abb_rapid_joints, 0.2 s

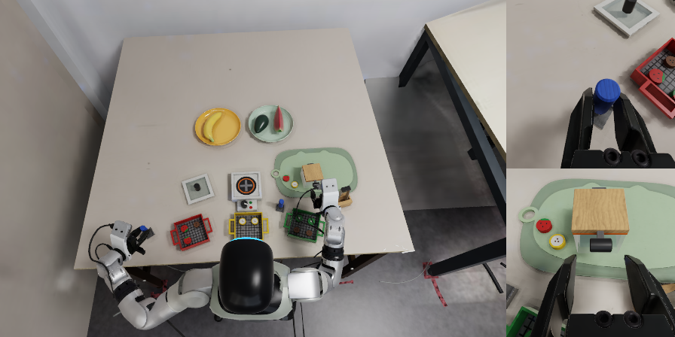R joints -11 -28 -19 -22 18 67 22, 346 -239 91, 86 13 -50, 15 -99 0, 44. L joints 29 54 44 13 -31 14 -69, 201 366 84, 79 -36 -50, -41 -91 1, 18. Camera -99 -18 1095, 47 1 -88, 1 -100 -1
T_ROB_R: MoveAbsJ [-10.9,-27.7,-19.4,-22.3,18.3,66.7,21.9], vmax, fine, tool0;
T_ROB_R: g_MoveTo 43.8;
T_ROB_L: MoveAbsJ [28.6,54.1,44.0,13.3,-30.8,13.6,-69.5], vmax, fine, tool0;
T_ROB_L: g_MoveTo 17.7;

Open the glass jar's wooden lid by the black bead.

T_ROB_R: MoveAbsJ [-13.4,-26.7,-16.4,-14.0,15.9,60.0,21.8], vmax, fine, tool0;
T_ROB_R: g_MoveTo 44.1;
T_ROB_L: g_MoveTo 0.0;
